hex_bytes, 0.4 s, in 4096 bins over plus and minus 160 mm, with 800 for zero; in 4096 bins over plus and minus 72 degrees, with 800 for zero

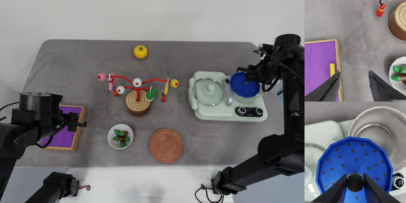R 427 535 395, 11 91 40, 97 -1 -24, 22. L -263 548 220, 8 83 55, 99 0 -14, 34. Camera 770, 4 89 46, 100 -4 0

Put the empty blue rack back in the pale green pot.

9AF9878967C87F8895FFF8037F87FB800800800A1E
